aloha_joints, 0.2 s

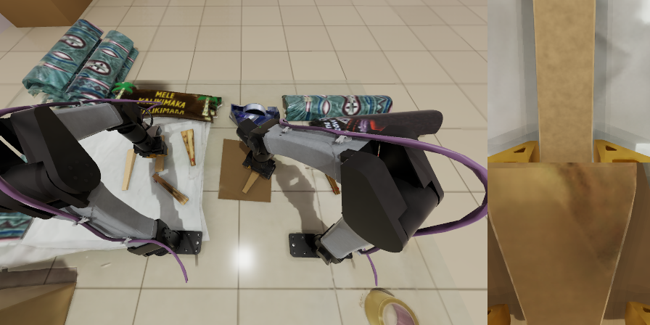R joints 38 110 71 -52 0 68, 262 -47 20, -2 -1 -100, -51 -86 2, 59. L joints 20 112 74 -52 0 8, 325 370 18, -1 0 -100, 21 -98 0, 25. Camera 60 6 563, 40 1 -92, 2 -100 0
[0.355, 1.959, 1.288, -0.911, 0.000, 0.138, 0.27, 0.660, 1.913, 1.232, -0.909, -0.004, 1.190, 0.64]

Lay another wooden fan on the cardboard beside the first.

[0.353, 1.940, 1.312, -0.953, -0.001, 0.138, 0.20, 0.650, 1.847, 1.353, -1.096, -0.009, 1.181, 0.64]
